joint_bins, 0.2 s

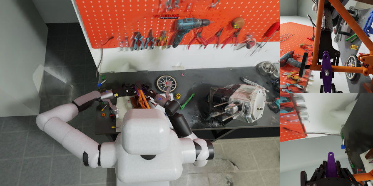R joints -3 17 -17 -125 119 12 -42, 439 5 197, 69 69 -23, -23 -9 -97, 25. L joints -79 55 119 -90 17 -36 38, 443 52 191, 31 -95 3, -22 -11 -97, 20. Camera -117 42 1152, 47 -3 -88, -5 -100 1

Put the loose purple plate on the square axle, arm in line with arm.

128 128 128 128 128 128 128 0 128 127 128 128 128 128 128 22
